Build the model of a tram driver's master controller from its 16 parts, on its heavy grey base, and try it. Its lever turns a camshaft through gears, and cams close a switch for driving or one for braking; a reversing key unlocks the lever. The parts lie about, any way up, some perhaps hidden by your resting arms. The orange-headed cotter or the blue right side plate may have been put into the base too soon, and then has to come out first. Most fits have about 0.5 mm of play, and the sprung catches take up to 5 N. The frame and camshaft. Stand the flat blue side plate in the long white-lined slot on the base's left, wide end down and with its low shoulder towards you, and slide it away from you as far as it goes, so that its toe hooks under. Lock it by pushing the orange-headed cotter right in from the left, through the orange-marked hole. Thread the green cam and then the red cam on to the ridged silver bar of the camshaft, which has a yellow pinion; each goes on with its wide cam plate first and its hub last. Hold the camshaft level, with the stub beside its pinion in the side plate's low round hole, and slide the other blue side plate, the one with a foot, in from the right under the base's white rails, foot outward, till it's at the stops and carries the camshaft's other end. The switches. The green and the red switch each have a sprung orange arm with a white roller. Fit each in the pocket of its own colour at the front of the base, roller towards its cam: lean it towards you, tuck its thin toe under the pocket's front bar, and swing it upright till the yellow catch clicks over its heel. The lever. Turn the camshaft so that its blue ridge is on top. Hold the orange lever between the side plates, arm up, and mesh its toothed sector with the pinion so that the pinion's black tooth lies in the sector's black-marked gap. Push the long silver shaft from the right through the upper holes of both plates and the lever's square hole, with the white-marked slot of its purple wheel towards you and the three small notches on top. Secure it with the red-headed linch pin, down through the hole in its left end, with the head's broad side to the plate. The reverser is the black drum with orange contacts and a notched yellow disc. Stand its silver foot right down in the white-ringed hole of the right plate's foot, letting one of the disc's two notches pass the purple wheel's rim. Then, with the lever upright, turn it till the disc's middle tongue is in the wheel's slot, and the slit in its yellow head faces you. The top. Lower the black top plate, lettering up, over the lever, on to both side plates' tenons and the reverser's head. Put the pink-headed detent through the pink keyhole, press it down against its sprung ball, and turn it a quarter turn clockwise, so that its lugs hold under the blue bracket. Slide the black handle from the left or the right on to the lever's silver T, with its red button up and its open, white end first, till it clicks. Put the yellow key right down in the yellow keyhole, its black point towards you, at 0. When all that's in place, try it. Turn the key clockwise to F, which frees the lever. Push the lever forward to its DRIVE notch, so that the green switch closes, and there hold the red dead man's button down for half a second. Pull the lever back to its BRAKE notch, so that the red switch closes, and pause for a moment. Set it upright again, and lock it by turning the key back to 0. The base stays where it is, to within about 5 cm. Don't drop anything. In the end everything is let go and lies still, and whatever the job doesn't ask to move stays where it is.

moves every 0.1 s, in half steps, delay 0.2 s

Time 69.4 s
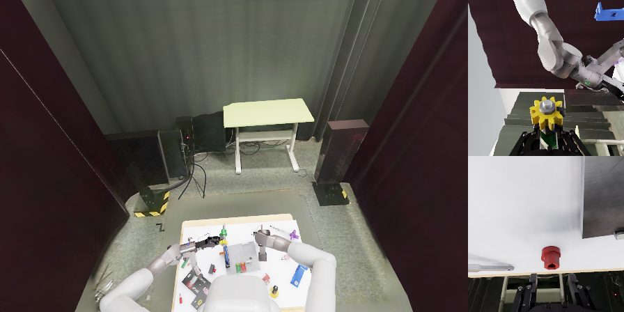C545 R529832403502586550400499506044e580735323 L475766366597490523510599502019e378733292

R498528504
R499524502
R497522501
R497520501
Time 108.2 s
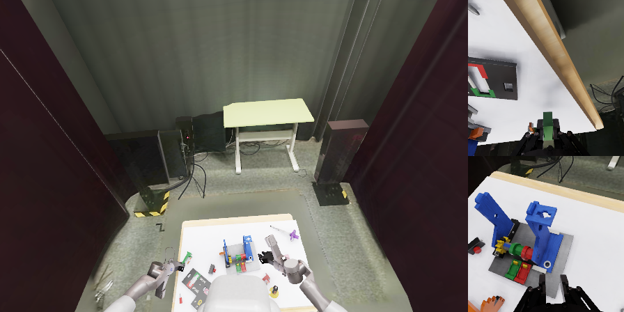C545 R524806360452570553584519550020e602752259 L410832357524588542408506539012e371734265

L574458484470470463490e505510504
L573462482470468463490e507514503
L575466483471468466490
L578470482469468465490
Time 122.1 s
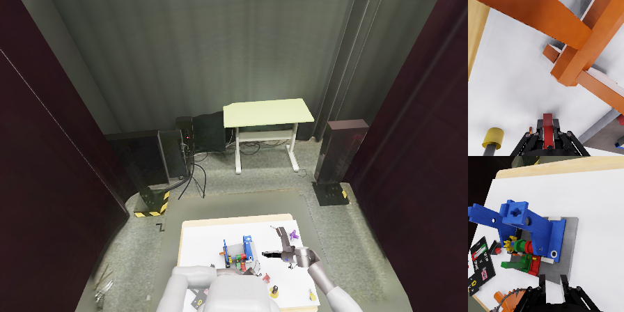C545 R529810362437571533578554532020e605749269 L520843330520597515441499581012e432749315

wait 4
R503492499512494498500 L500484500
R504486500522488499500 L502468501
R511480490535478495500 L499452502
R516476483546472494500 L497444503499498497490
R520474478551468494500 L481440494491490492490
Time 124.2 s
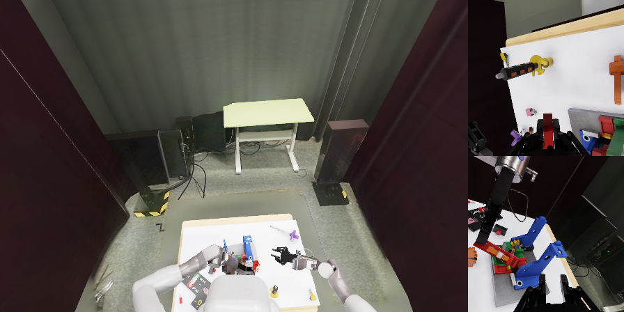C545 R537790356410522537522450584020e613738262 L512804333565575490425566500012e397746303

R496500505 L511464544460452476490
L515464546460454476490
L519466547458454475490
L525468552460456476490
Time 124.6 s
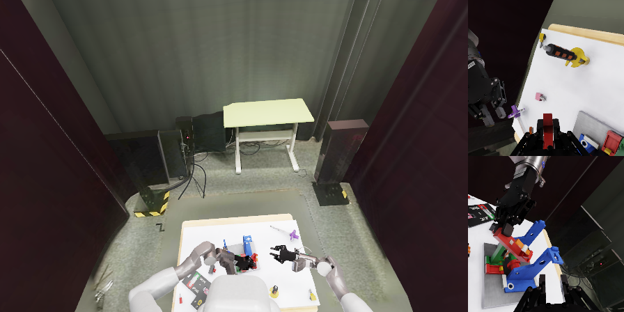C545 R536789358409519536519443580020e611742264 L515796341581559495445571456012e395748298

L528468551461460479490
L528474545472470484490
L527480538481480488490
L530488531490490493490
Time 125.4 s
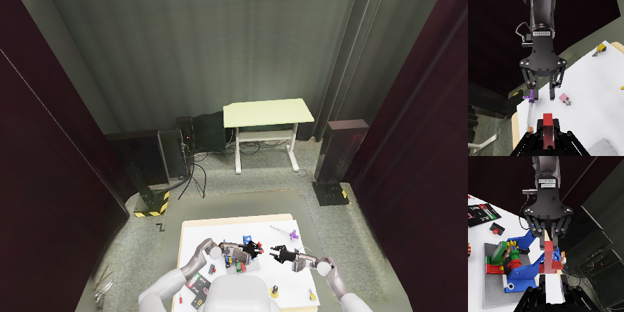C545 R536789358409520536519443580020e611742264 L525787357590542509481557420012e403754297

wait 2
R479502508
R461506514501498503500
R467502512
R476502511
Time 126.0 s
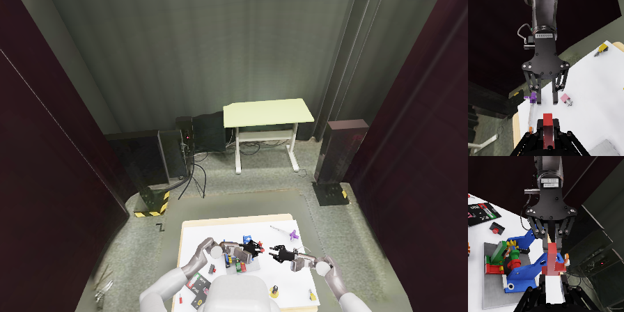C545 R533790358409520535518443580020e610744264 L526787358590542509481557420012e403754298

R477504512
R476502509
R481500509
R486500507
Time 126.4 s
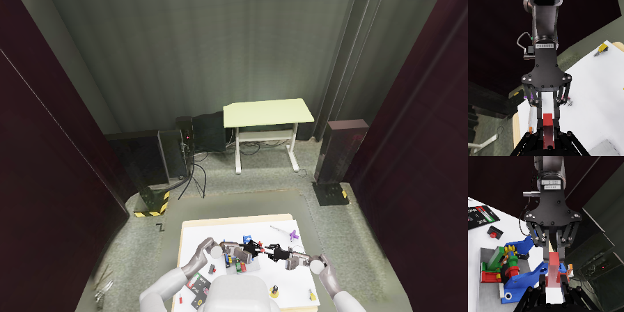C545 R528791360408519535518443580020e607748266 L526787358590542509481557420012e403754298

R486500507
R486502507
R486502507
R489502506
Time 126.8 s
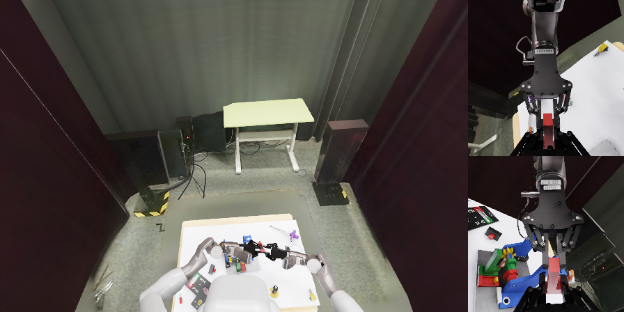C545 R525791361408518535518443580020e605749267 L526787358590542509481557420012e403754298

R494500504500500500480
R499500502500500500480
R500500500500500500486
R500502500500502500486
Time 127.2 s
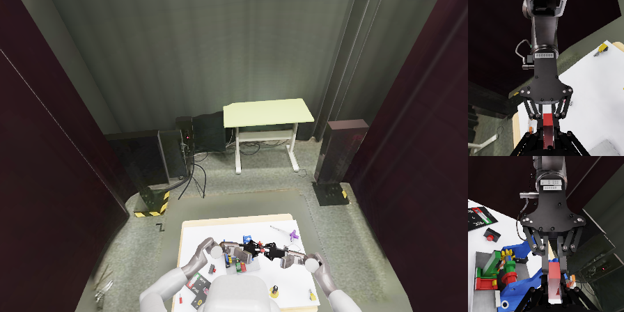C545 R523792362408518534518443580015e604751268 L526787358590542509481557420012e403754298

R500502500500502500486
hold
hold
hold
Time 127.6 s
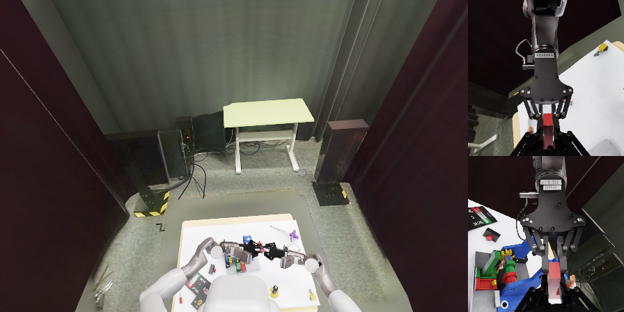C545 R523792362408518535519442580015e604751268 L526787358590542509481557420012e403754298

hold
L500498500500500500514
L500498500500500500508
L500498500500500500506
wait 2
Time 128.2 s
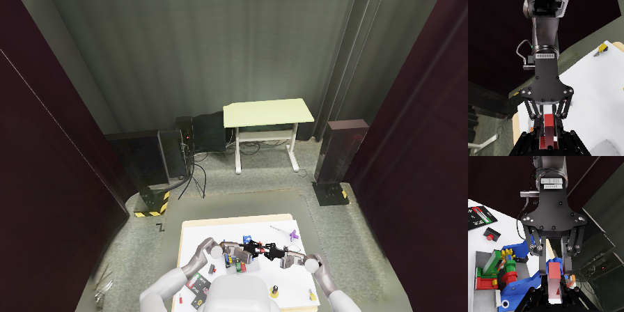C545 R523792362408518535519443580015e604751268 L526787358590542509481557420021e403754298

hold
L487496499
L476490500
L463484499
L456480496
L450478494504500502500
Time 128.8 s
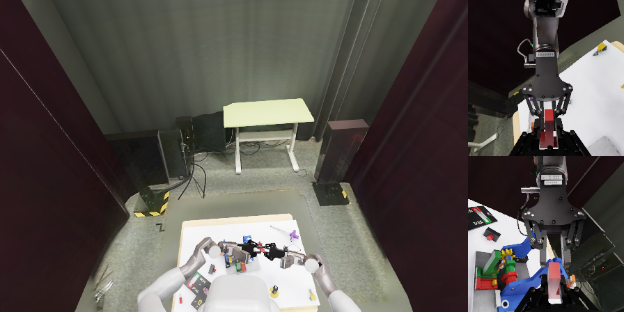C545 R523792362408518535519443580015e604751268 L523785358590542509481557420020e401753297

L449480493506500502500
R491506496494496499490 L442486488522498505500
R482512490489492500490 L434492482537496510500
R463540480486486498490 L433506469546496514500
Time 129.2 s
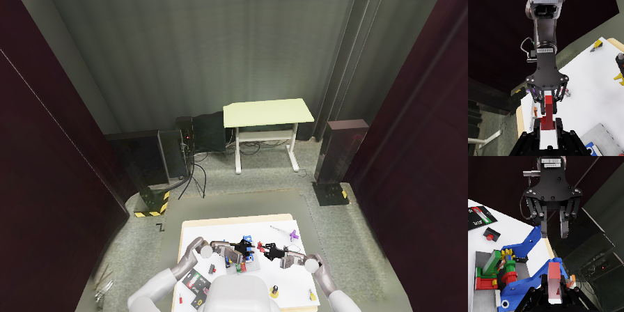C545 R523792362408519535519443580015e604751268 L513781357589543511480561423020e393750293

R449566471484482497490 L435514463552496516500
R437584464483478495490 L440526457554496517500
R435590463485476494490 L444534454554496517500
R437590468488478493490 L448542454552496516500
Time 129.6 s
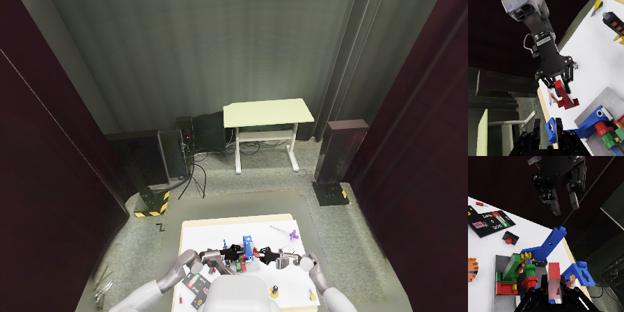C545 R515802357405523522509452587015e599754272 L499781354584544532476583449020e381744281

R444590473490480493490 L450546454552496516500
R458570486493486495490 L454554456550494515500
R471554496497494497490 L456560455550494515500
R488528502 L463570460547496516500
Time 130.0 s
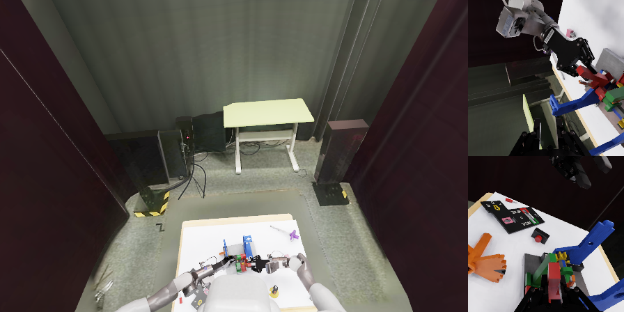C545 R504818350404529507494459591015e590761280 L490786348578537550468593482020e374738270

R496510500 L466576463543496517500
L480566476530496511500
L490558483517498507500
L498532490507498503500
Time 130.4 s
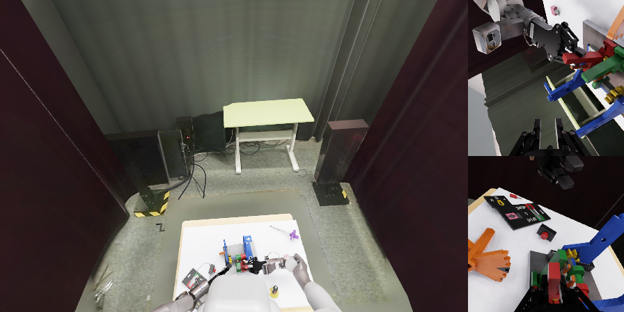C545 R501825349405530504491460591015e585763283 L481798342572522565457588518020e374740263

L499516493
L502504494
L502504496
L502504496
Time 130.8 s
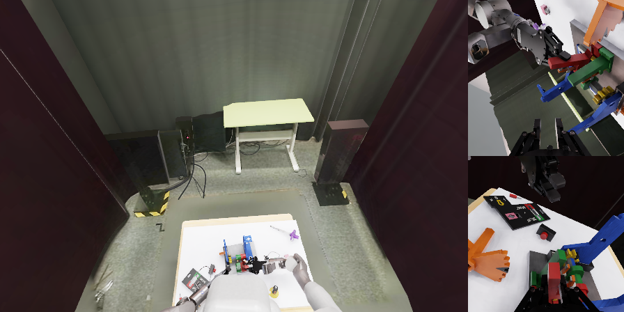C545 R501825350405530504491460591015e585763283 L480803341571520568455586522020e376744263

L502502496
hold
hold
hold
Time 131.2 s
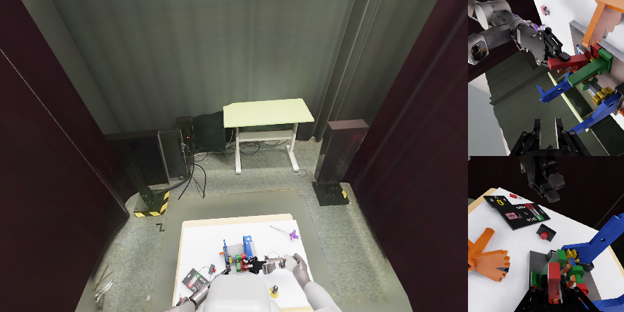C545 R501825350405530504491460591015e585763283 L480804340571520567454586522020e377744262

R500510500499500502490
R500516500
R498518499499498502490
R498510499
R499506502502500496490
R502504501501500492490
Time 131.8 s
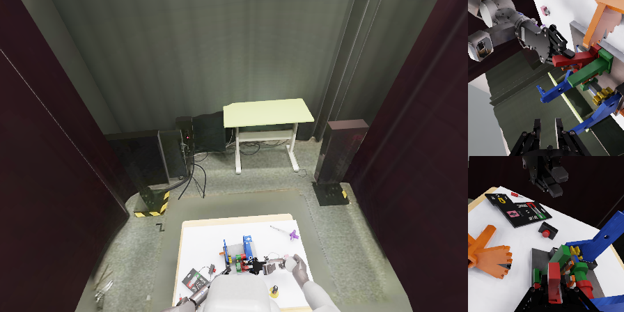C545 R501828349404529503491460591015e583764284 L480803340571520567455586522020e377744262

R501502498502500490490
R499502497502500490490
R500502496502500490490
R500502496501500492490
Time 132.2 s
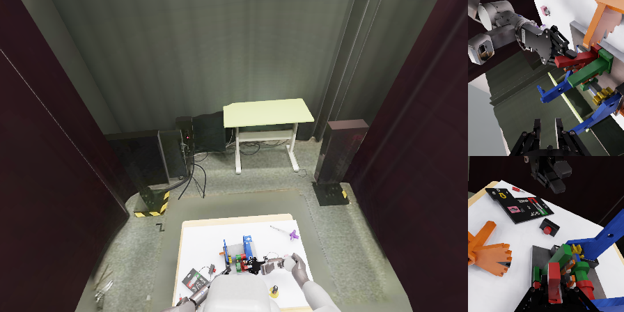C545 R500828350406534504489459591015e584763284 L480803340571520567455586522020e377744262

R500502496501500492490
R500502496500500491490
R498502495500500491490
R498502495501500492490
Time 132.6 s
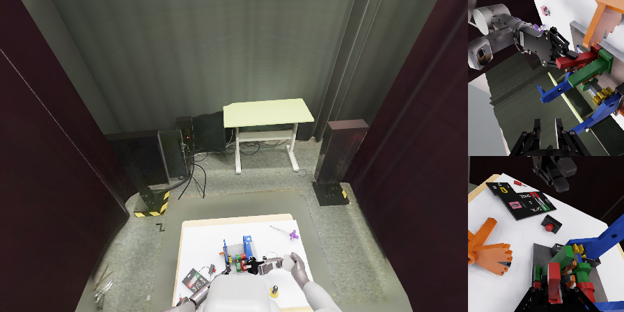C545 R499829350408540504486459590015e585763282 L480803340571520567455586522020e377744262

R500502496
R502502496
R502502496
hold
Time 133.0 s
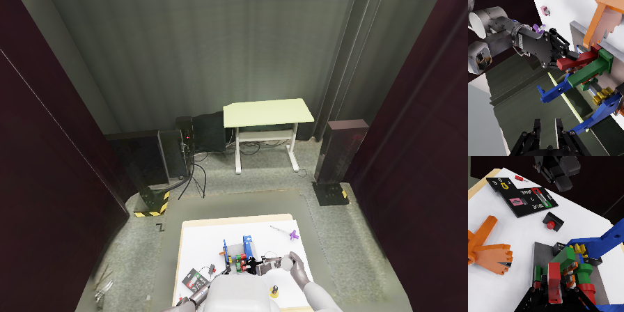C545 R499829349410544505485459590015e586763282 L480803340571520567455586522020e377744262

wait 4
R501502494496500498490
R501500487490500498490
R501502494486498496490
R498502504484498497490
R497502507482498496490
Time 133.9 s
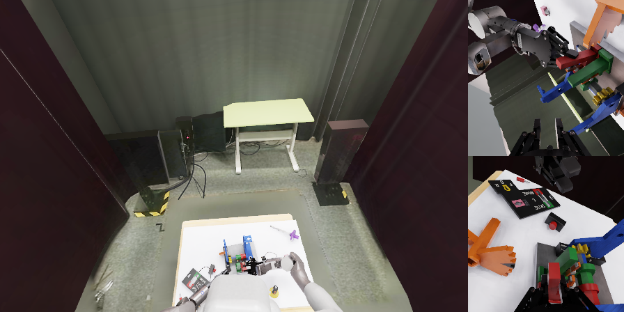C545 R499829348411545503485464592015e587762281 L480803340571520567455586522020e377744262

R497502507480500496490
R497502507482500496490
R497502507485498495490
R498502506486498496490
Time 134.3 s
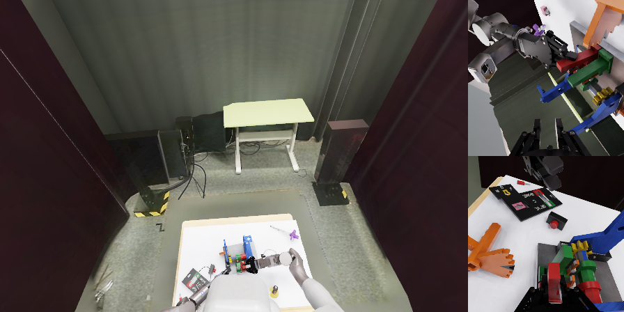C545 R499829349412547497484476596014e585762285 L480803340571520567455586522020e377744262

R498502506490500498490
R498504504490500498490
R498504504490500498490
R498504506490500498490
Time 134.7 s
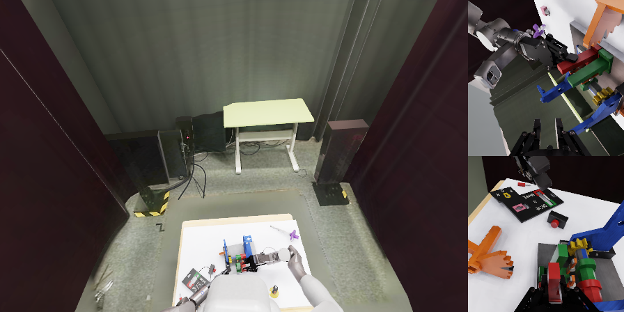C545 R499829351412548492483485597014e583762289 L480803340571520567455586522020e377744262

R498504506490500498490e500490524
R498504506490500498490e502488525
R500504504491498496490
R500504504491498496490
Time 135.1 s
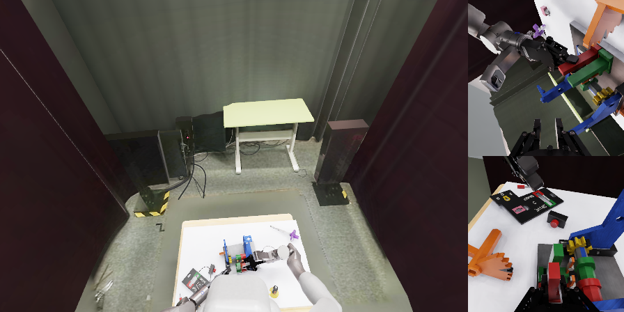C545 R498829351413548489483492598015e582761292 L480803340571520567455586522020e377744262

R500504504490500498490
R500504504490500498490
R499504506490500498490e499488523
R498504504e503488519
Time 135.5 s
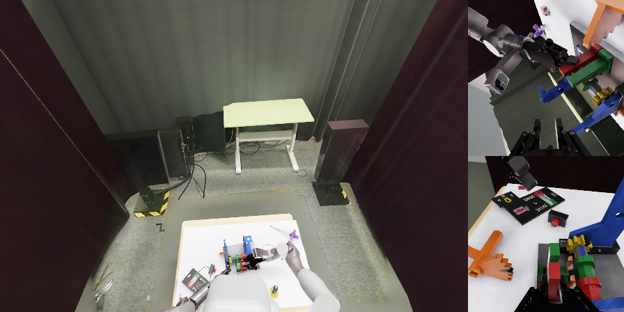C545 R498829352413548486483498598015e581760295 L480803340571520567455586522020e377744262

hold
hold
hold
hold
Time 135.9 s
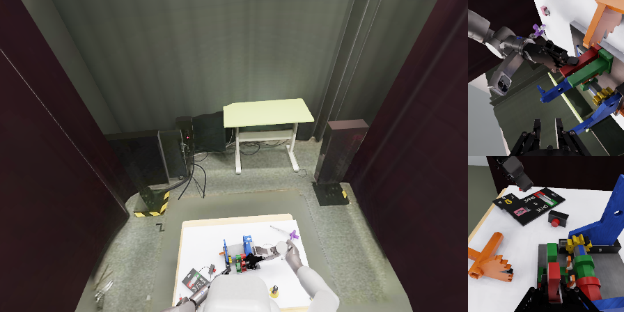C545 R498829353414548484482502598015e581759298 L480803340571520567455586522020e377744262

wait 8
R502504501501500498514
R502504501501500498512
R500502500501500498509
hold
hold
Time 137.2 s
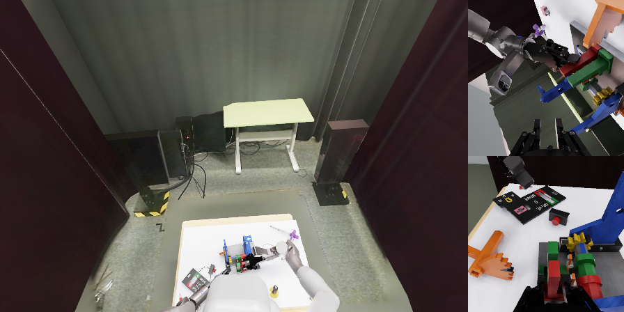C545 R498830352414548484482502598025e581759298 L480803340571520567455586522020e377744262

hold
R512490503 L502498494490504509500
R524482506499500502500 L505496489479508517500
R539476510 L510490478468516530500
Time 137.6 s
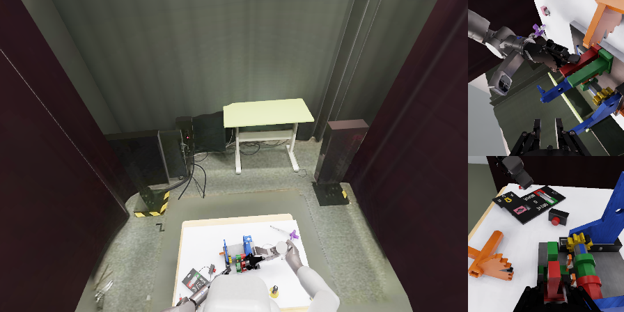C545 R499830352414549484482502598025e582759298 L481804340571523567453586520020e376743263

R549472513 L513494466457520538500
R547472512500506500500e546472498 L515492461455522539506
R542474509499510497500e552470492 L517494461455522539506
R530498496494522489500 L519500462455522539506
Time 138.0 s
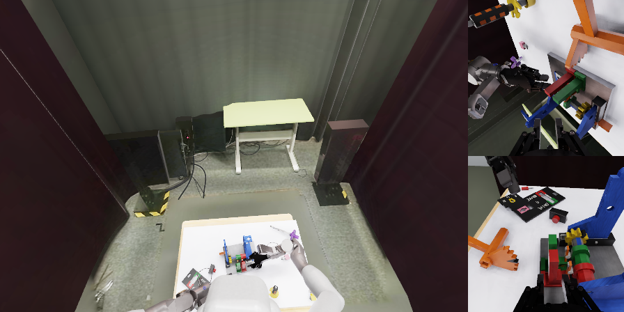C545 R506825354413547484483503599025e586757296 L482807332568556547435576503021e372736267

R517514492491536485500 L524500465456522540500
R511532479492528488500 L523508467457522538500
R510538482495518491500 L523514467455522537500
R503524493498508495500 L521528468457520538500
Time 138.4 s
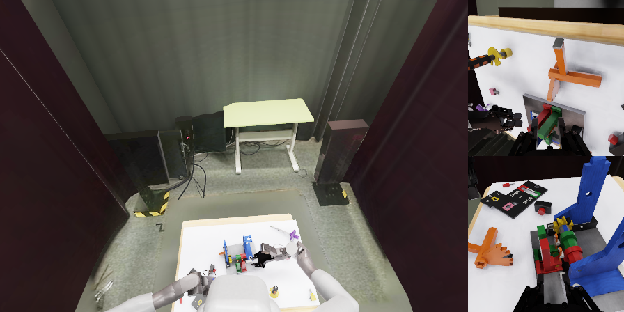C545 R511826355416554498502507600025e595753291 L484810321550586511414551490027e378741279

R500508496 L522536470458520536500
L516538479469514526500e573500588
L512534492481510518500e550482570
L499522502493506512500
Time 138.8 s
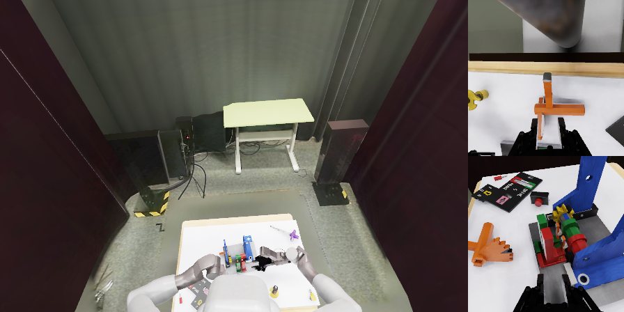C545 R512830353417556502508508599025e597753288 L487816312526594476403524491027e394748296

L500506504
hold
hold
hold
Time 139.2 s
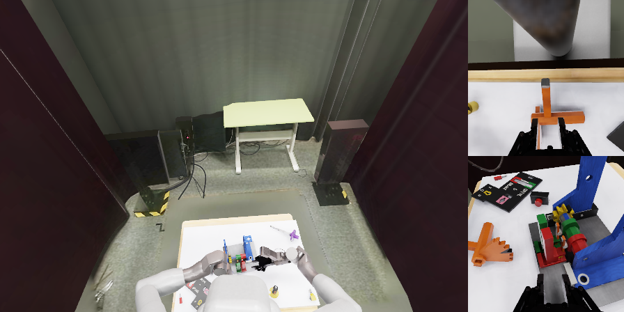C545 R512830353417556502508508599025e597753288 L488820312518593470402517493027e399747304

L506520496499498502500
L508538491498496504500
L507532488e510490517
L507526490e507480525
L501524498
L502526494
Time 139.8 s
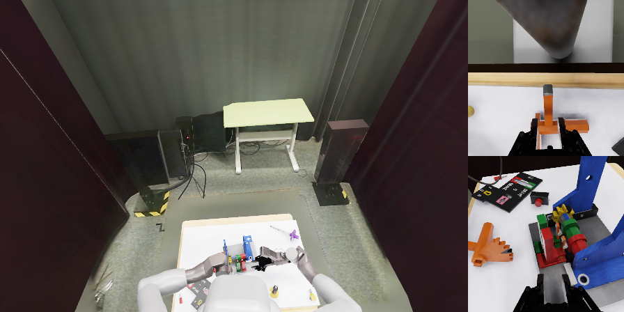C545 R512830353417556502508508599025e597753288 L489825310518593469402516491027e401747305

L505520493e508484521
L505516493e509476526
L497514501
L500514500
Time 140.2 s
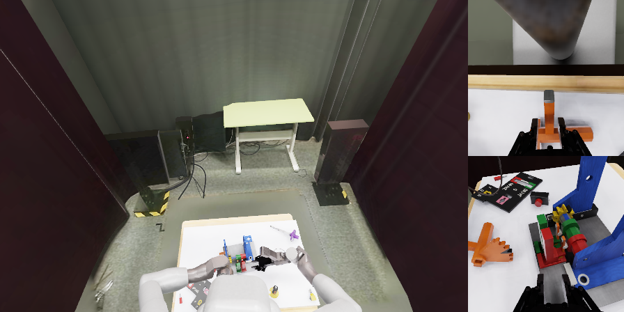C545 R512830353417556502508508599025e597753288 L490830308518593469402516491027e402745308

L503516497
L504514495e510486517
L502508496500500500472e507484518
L497502503501500503472
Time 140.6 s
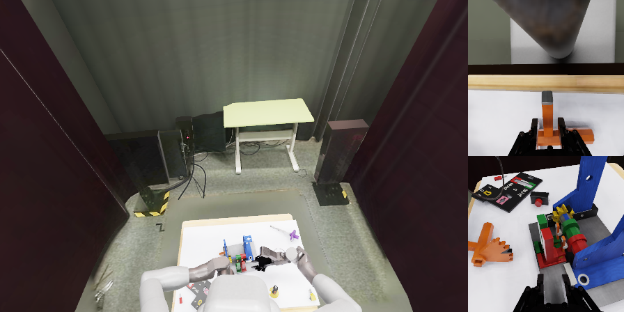C545 R512830353417556502508508599025e597753288 L491832308518593469402516491027e403743310

L501500503500500500484
L501500503500500500487
L501500503500500500487
L501500503500498500487
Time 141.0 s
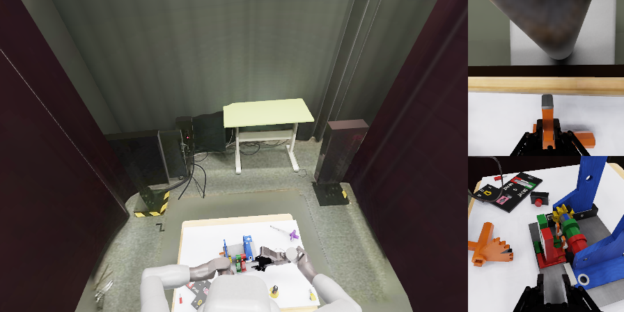C545 R512830353417556502508508599025e597753288 L490833308517593469402515492013e404742312

hold
hold
hold
hold
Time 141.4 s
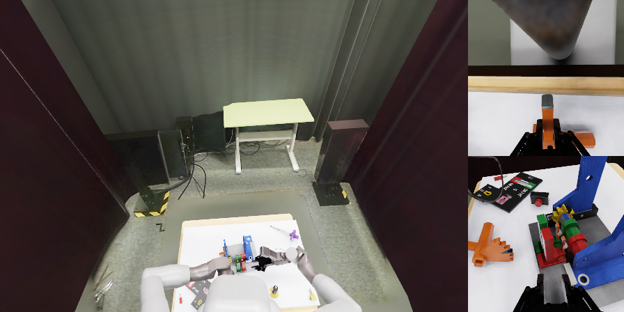C545 R512830353417556502508508599025e597753288 L491833308517593469402515491014e404741312

L500484500
L502468501
L506450502
L505440504500500496490e489456521
L510432513495492482490e467450512
L509428526492486473490
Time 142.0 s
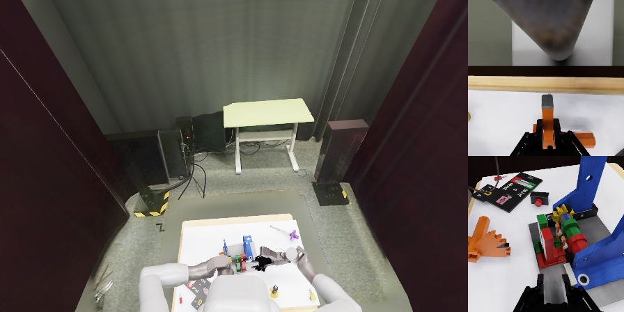C545 R512830353417556502508508599025e597753288 L491826308518593468402516490014e401739312

L509430534486478461490
L513428541481474453490
L507440544478468449490
L504448545478464449490
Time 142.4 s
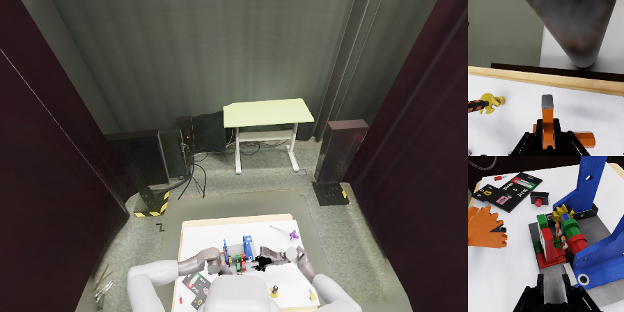C545 R512830353417556502508508599025e597753288 L494811312542583464410536477014e392732310

L501458544475460452490
L502462545475458452490
L501470544477456453490
L500472541474454454490
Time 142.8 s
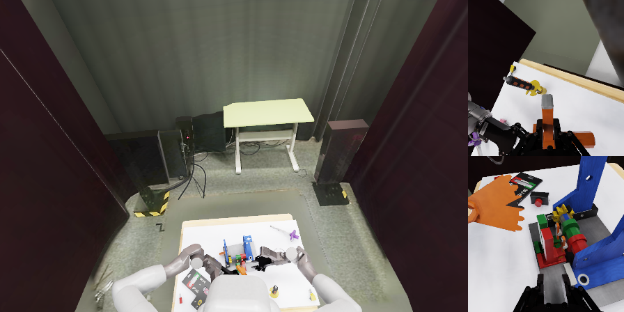C545 R512830353417556502508508599025e597753288 L496800322578555469438559449014e383733299

L500476541473452456490
L500480541474450458490
L498482539474448460490
L498484539474448460490
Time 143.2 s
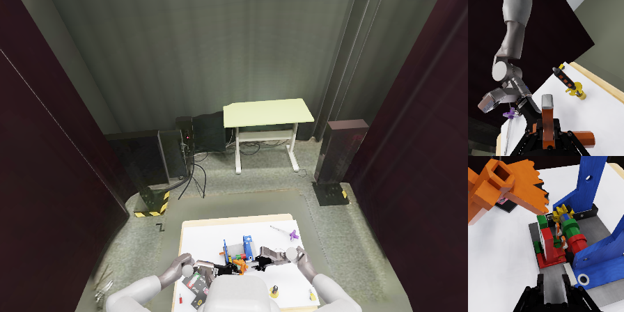C545 R512830353417556502508508599025e597753288 L497793332597522493481562424014e381738290

L498488539472446464490
L498490539472444468490
L499488537472442470490
L500488535471442472490e525546443
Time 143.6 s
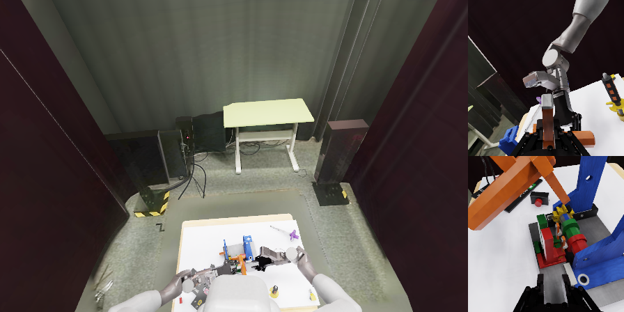C545 R512830353417556502508508599025e597753288 L495790342595498531528547416014e382746281

L500492535472442475490e533550444
L497492538472438475490
L496496535469438480490
L496498533468438484490
